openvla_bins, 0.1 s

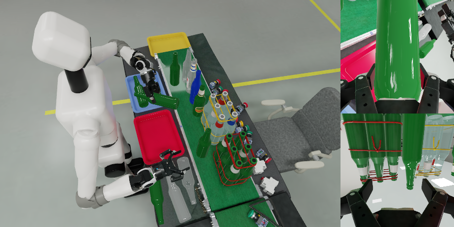R 72 216 1035, 91 -34 23, -41 -76 49, 88. L -75 -71 1225, 35 92 15, -38 29 -88, 67. Camera 1215, 0 -55 -84

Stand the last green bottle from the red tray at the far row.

128 128 128 128 128 128 255 133 106 124 117 115 113 74
